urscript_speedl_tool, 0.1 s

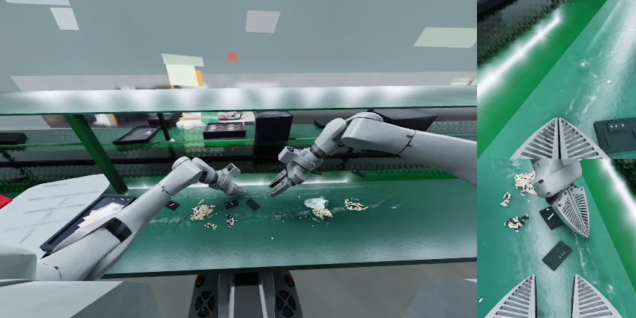R 151 460 447, -52 85 9, 18 0 98, 46. L 24 572 539, 57 74 35, 53 0 -85, 0. Base. Camera 588, 0 55 84, 100 1 0

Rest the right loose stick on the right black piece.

speedl(in_tool([0.000, 0.000, 0.000, 0.00, 0.00, 0.00]), a=5) # right
rq_move(152) # right
speedl(in_tool([0.020, 0.025, -0.032, -0.03, 0.00, 0.08]), a=5) # left
rq_move(255) # left
set_base([0.000, 0.000, 0.00])
